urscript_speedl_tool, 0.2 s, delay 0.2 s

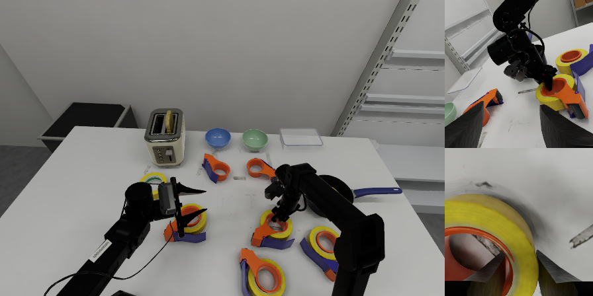R 246 772 377, -3 99 -11, 74 10 66, 27. L -50 574 332, 95 12 30, 23 41 -88, 49. Camera 802, 1 72 70, 100 -2 0

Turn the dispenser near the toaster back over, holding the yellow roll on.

speedl(in_tool([0.003, 0.000, -0.001, -0.02, 0.00, -0.01]), a=5) # right
rq_move(128) # right
speedl(in_tool([-0.002, 0.002, -0.006, 0.01, -0.04, -0.08]), a=5) # left
rq_move(114) # left
